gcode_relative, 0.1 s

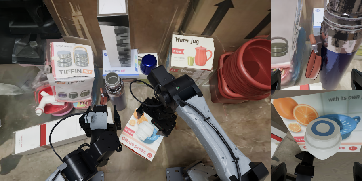R 188 -58 214, -21 36 -91, -67 -73 -13, 81. L 247 107 219, 93 1 -36, 0 -100 0, 87. Camera 71 -3 870, 35 -2 -94, -5 -100 0

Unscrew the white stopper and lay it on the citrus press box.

M2
